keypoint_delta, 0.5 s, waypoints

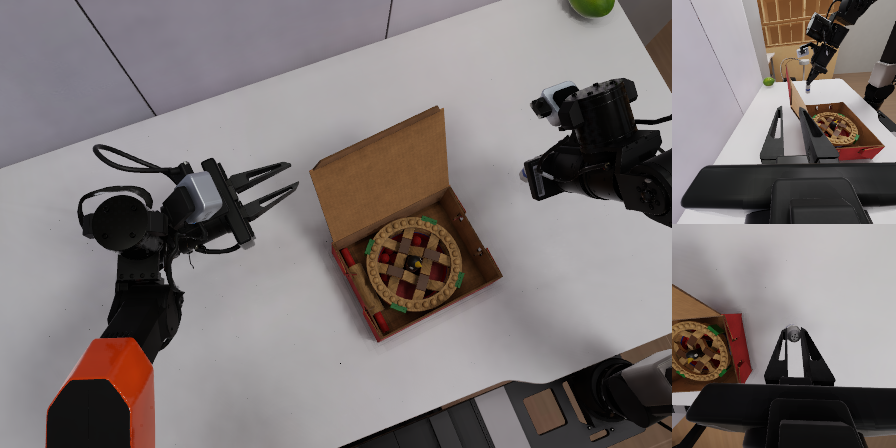R 278 730 281, -16 89 42, 93 0 36, 17. L -58 631 223, 90 0 44, 44 10 -89, 21. Camera 843, 0 97 26, 100 0 0

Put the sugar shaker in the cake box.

R415471467510497507477497497 L500500500498500504502501496
